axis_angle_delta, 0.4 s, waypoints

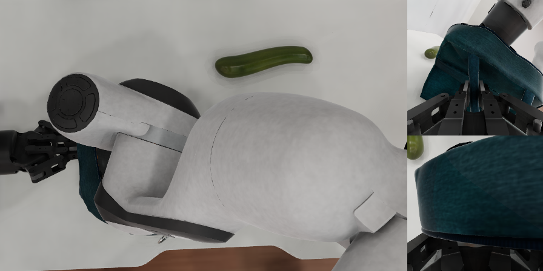R 360 61 90, 11 -17 -98, -99 1 -11, 43. L 337 174 107, 3 -100 -4, -83 -4 55, 12. Camera 142 -23 1010, 22 -1 -97, -5 -100 0

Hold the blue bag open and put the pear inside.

right position: 0.0 -0.1 0.1; rotation: 0.76 -0.15 -0.63 0.2; gripper: 4.3
left position: 0.1 0.2 0.1; rotation: -0.39 -0.82 -0.43 0.3; gripper: 0.0
